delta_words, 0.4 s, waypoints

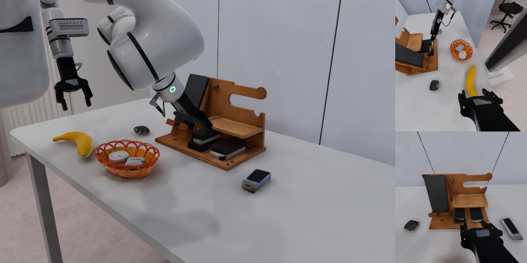R 5 276 757, 42 77 48, 75 0 -66, 52. L -347 253 892, 26 91 -33, -79 0 -61, 61. Camera 371, 0 35 94, 100 0 0

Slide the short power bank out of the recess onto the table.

R left 31 up 13 away 44 cw 2 open 1 L right 0 open 1
